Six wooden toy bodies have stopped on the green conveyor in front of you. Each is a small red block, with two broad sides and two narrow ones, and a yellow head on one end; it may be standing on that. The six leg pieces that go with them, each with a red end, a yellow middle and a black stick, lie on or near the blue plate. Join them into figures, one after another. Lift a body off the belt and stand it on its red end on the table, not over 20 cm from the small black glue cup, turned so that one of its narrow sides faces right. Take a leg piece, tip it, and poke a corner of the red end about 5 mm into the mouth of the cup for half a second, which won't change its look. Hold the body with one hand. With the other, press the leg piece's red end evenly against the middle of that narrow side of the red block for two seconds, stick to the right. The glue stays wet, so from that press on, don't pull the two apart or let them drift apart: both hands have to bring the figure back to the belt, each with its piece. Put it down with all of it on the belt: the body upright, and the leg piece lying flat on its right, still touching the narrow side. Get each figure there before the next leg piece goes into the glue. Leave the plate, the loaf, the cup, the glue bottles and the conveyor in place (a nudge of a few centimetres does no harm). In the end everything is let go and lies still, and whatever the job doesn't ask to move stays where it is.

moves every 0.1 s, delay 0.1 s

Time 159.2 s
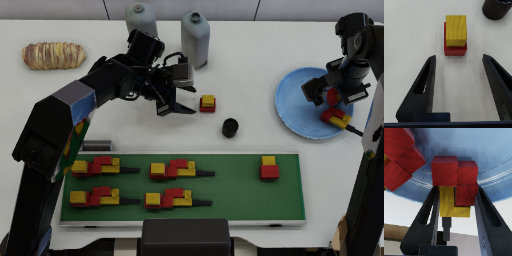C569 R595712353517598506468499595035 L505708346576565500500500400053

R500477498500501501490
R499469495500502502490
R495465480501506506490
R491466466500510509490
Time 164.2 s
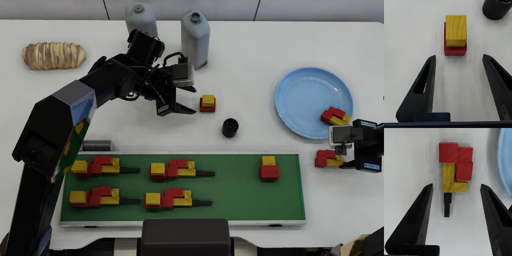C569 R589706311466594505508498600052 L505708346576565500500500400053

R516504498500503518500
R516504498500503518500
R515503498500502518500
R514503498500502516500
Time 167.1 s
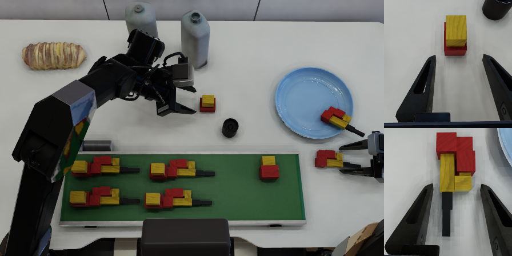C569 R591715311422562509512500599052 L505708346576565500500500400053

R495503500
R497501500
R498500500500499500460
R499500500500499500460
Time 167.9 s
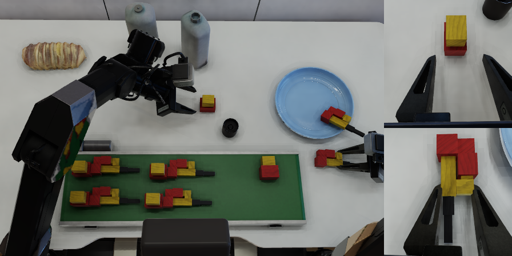C569 R590716311422562509512500599031 L505708346576565500500500400053

R499495500
R499490499
R497478501501500499490
R495470503502499498490
R483463509505498493490
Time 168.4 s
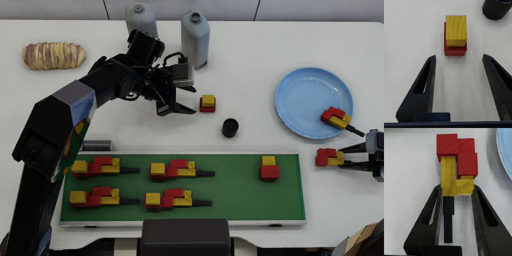C569 R588709311423563508511500599031 L505708346576565500500500400053

R473462514507498489490
R462461517511495486490
R459464518512494485490
R461471516511494486490
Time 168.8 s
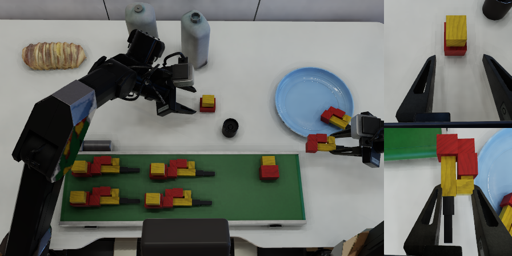C569 R576695317434574512508491599031 L505708346576565500500500400053

R465477515510495488490
R468481514509495489490
R467485514509495489490
R465487515509495489490
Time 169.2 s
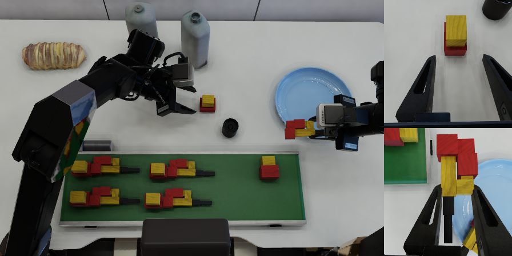C569 R563688323447583517501480598031 L505708346576565500500500400053

R467489514509495490490
R467493514509495490490
R465496515508496489490
R466497514507496490490
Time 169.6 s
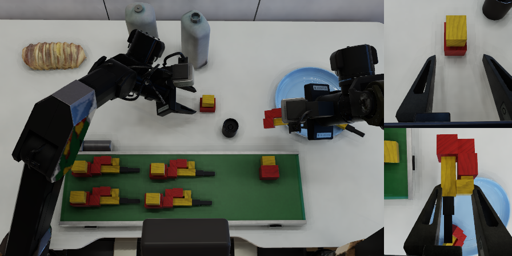C569 R551685328460588525493470595031 L505708346576565500500500400053

R468502513507496491490
R472504512506497492490
R475505509505497493490
R480504509504497494490
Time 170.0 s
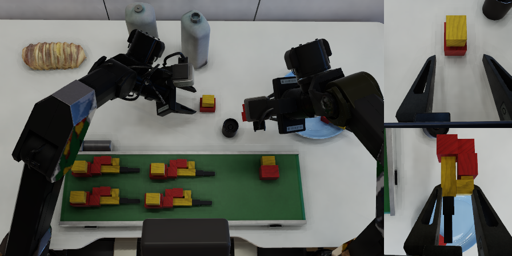C569 R540687332470590531485464592031 L505708346576565500500500400053

R485502506503498496490
R488503505502499497490
R490503505502499498490
R491503505502499498490
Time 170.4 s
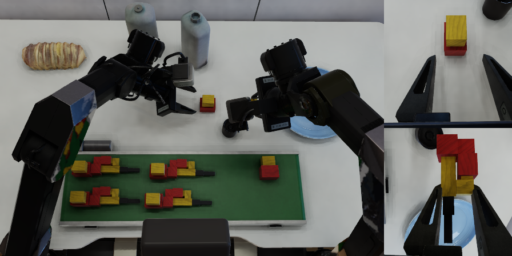C569 R536688334474591533481462590031 L505708346576565500500500400053

R493503504502500498490
R493503504502500498490
R493502504502499498490
R493502504
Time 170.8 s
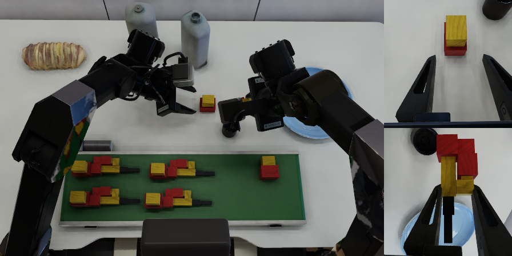C569 R533690335477591534479461590031 L505708346576565500500500400053

R495501503
R498500503
R499499502
R500499502
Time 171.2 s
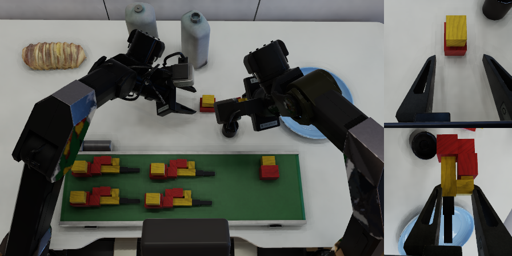C569 R532690336477591534478461589031 L505708346576565500500500400053

R500498502
R500499502
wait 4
R502505495501501499490
R505510491502502499490
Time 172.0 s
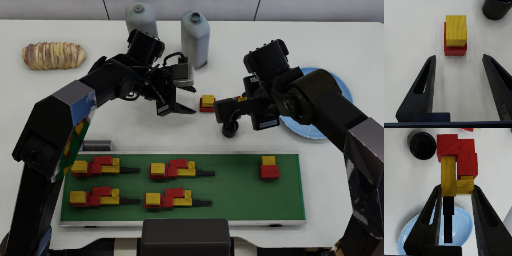C569 R532691336478591536479459589031 L505708346576565500500500400053

R504509490
R502507493
R501508495
R502510494500501499490
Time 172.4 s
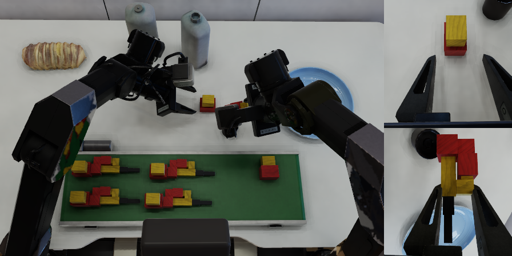C569 R534694334478590537480459589031 L505708346576565500500500400053

R502508494
R500506495
R500506497
R500507498
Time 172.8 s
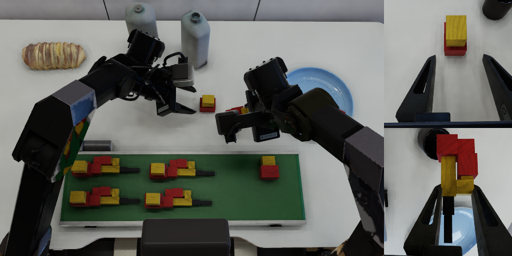C569 R534697333479590537481459589031 L505708346576565500500500400053

R500507498
R500504498
hold
hold
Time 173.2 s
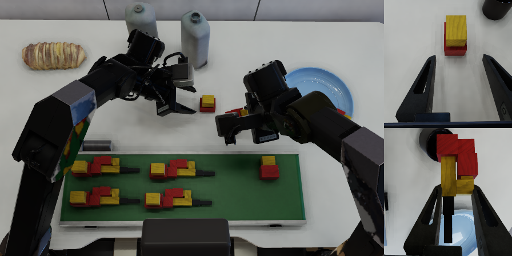C569 R534699332479590537481459589031 L505708346576565500500500400053

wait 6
R499494500
R500488500
R499479503499501503490
R500473505498501505490
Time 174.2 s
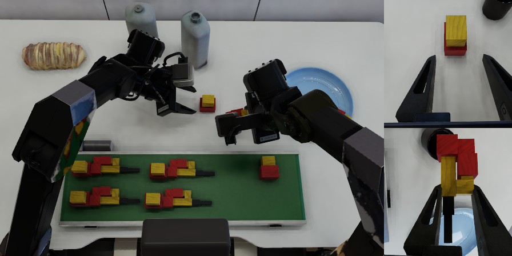C569 R534696331479591536480460590031 L505708346576565500500500400053

R501483511495502510490
R504495515491503514490
R507508517489503515490
R507512518489503515490
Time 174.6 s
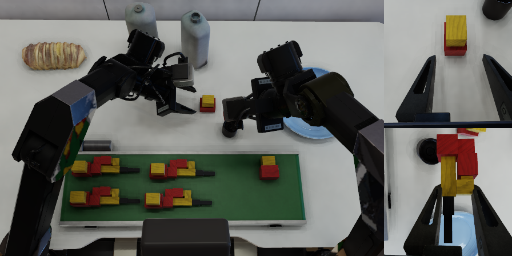C569 R533692335462589526488467594031 L505708346576565500500500400053

R507515517488503515490
R507517518489503515490
R507523518489504515490
R507526518489504515490
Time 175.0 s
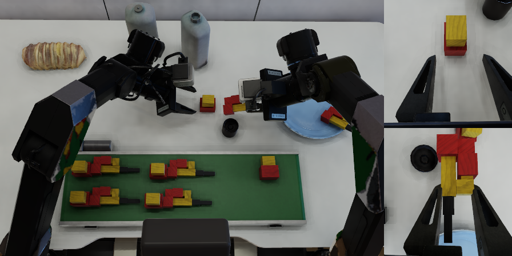C569 R534698341444582513496481598031 L505708346576565500500500400053

R506518512493502509490
R506517509494502507490
R503514508494501509490
R504516509495502508490
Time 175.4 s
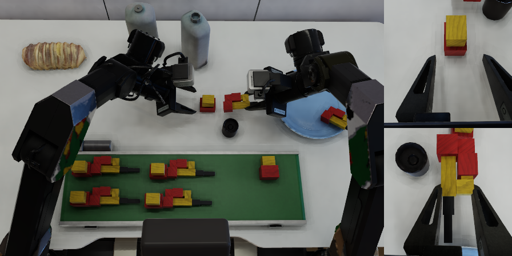C569 R535704344433574506499491600031 L505708346576565500500500400053

R505517508495502506490
R503510506497501504490
R503507505498501503490
R502506505498501503490
